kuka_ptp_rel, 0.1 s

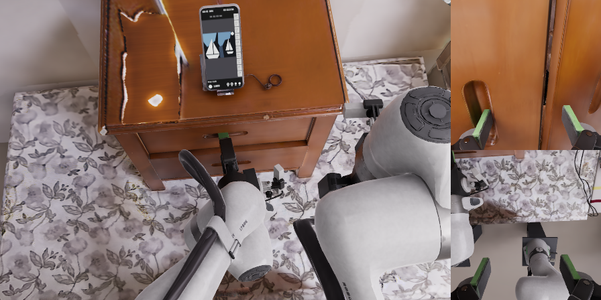R joints -4 -30 13 -103 6 74 8, 341 -214 575, 1 -1 -100, 5 -100 1, 85. L joints 44 -16 -81 -136 93 146 -40, 539 26 299, 91 18 -36, -36 -6 -93, 86. Camera 147 -17 1348, 34 4 -94, -1 -100 -4

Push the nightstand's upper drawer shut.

R: GRIP(85.5)
L: PTP_REL {A1 0.03, A2 0.04, A3 -0.03, A4 0.01, A5 0.05, A6 -0.01, A7 0.00}
